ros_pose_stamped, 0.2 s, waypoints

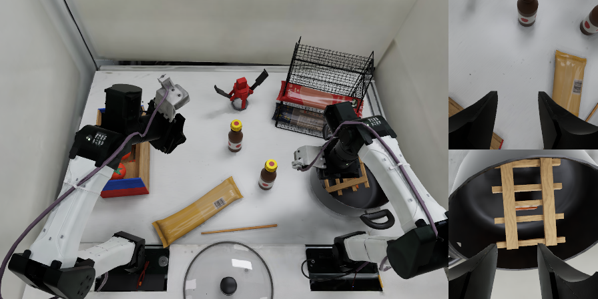R 219 -293 173, 11 -3 -99, 99 3 11, 38. L 264 161 293, 56 -59 -58, -73 -69 0, 40. Camera -155 46 951, 49 -1 -87, 0 -100 1
right_pose: {position: {x: 0.2186, y: -0.2927, z: 0.1733}, orientation: {x: 0.696, y: 0.715, z: 0.029, w: 0.051}}
right_gripper: {position: 0.0382}
left_pose: {position: {x: 0.2644, y: 0.1614, z: 0.2933}, orientation: {x: 0.816, y: -0.351, z: 0.422, w: 0.183}}
left_gripper: {position: 0.0405}

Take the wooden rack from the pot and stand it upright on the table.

right_pose: {position: {x: 0.2407, y: -0.3160, z: 0.1619}, orientation: {x: 0.688, y: 0.723, z: -0.016, w: 0.059}}
right_gripper: {position: 0.0377}
left_pose: {position: {x: 0.2643, y: 0.1613, z: 0.2932}, orientation: {x: 0.816, y: -0.351, z: 0.422, w: 0.182}}
left_gripper: {position: 0.0403}
